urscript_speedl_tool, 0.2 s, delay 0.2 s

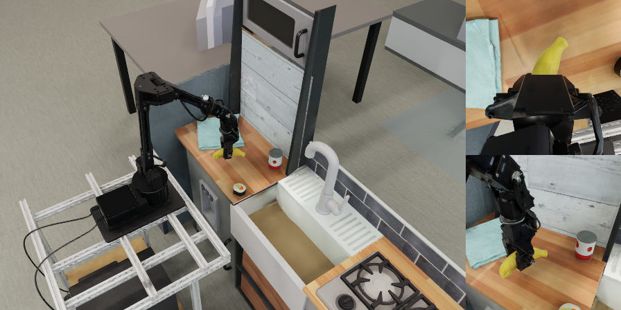R -24 893 938, 3 100 2, 22 2 -97, 29. Camera 945, 0 70 72, 100 0 0

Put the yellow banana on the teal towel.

speedl(in_tool([-0.001, -0.095, 0.004, 0.02, -0.01, 0.11]), a=5)
rq_move(172)
